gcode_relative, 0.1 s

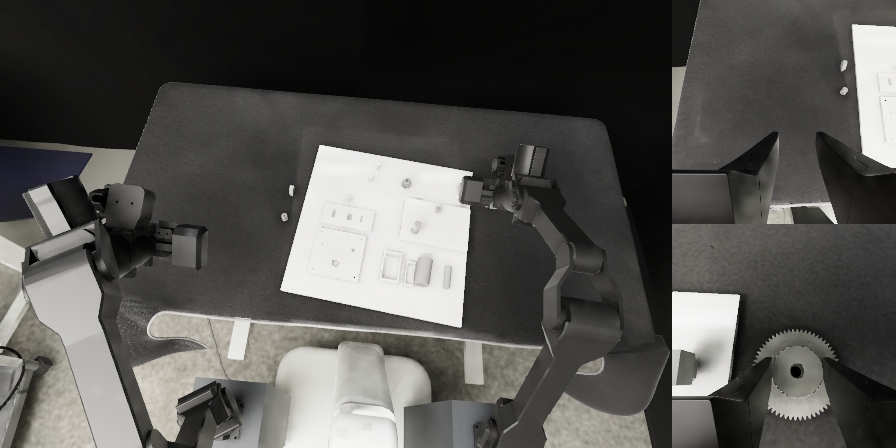R 524 -288 28, 56 -3 -83, -6 -100 0, 30. L 266 337 262, 63 -4 -77, -5 -100 1, 24. Camera 19 55 854, 43 2 -90, 8 -100 2

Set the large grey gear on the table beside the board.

T1 G91 G1 X-0.5 Y0.2 Z-0.5 A0.0 B0.0 C0.0 S24.2
T2 G91 G1 X0.0 Y0.0 Z0.0 A0.0 B0.0 C0.0 S24.7
